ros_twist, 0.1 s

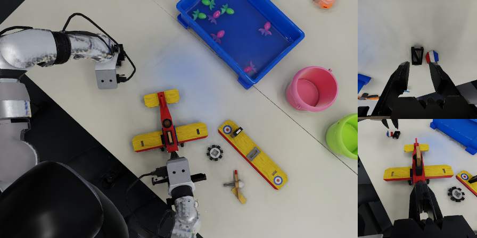R 197 -53 78, 48 66 -58, 80 -60 -2, 0. L 290 249 46, 13 14 -98, -67 74 2, 38. Camera 192 -68 905, 10 8 -99, 65 -76 0

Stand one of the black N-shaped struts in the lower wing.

right_twist: {linear: {x: 0.000, y: 0.000, z: 0.000}, angular: {x: 0.00, y: 0.00, z: 0.00}}
right_gripper: {position: 0.000}
left_twist: {linear: {x: 0.002, y: 0.002, z: 0.003}, angular: {x: 0.00, y: 0.00, z: 0.00}}
left_gripper: {position: 0.037}
